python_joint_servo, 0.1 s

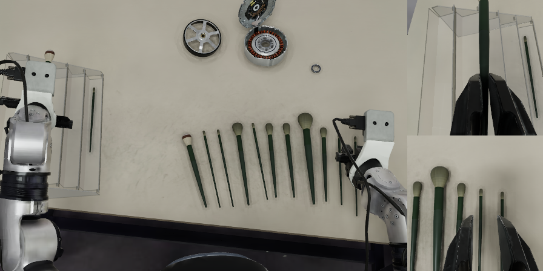R joints -12 -51 -7 -8 74 57 -26, 338 -279 59, 76 -5 -65, -13 -99 -8, 24. L joints -65 47 -22 31 -32 69 -3, 442 284 134, 72 17 -67, -5 -95 -30, 7. Camera 0 4 849, 44 -1 -90, -7 -100 -2
right.servo_j([-0.214, -0.892, -0.125, -0.132, 1.298, 0.996, -0.449])
right.gripper.move(0.024)
left.servo_j([-1.134, 0.818, -0.386, 0.544, -0.560, 1.196, -0.052])
left.gripper.move(0.007)

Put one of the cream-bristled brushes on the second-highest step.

right.servo_j([-0.210, -0.905, -0.125, -0.112, 1.277, 0.995, -0.471])
right.gripper.move(0.025)
left.servo_j([-1.157, 0.818, -0.412, 0.598, -0.530, 1.170, -0.054])
left.gripper.move(0.000)
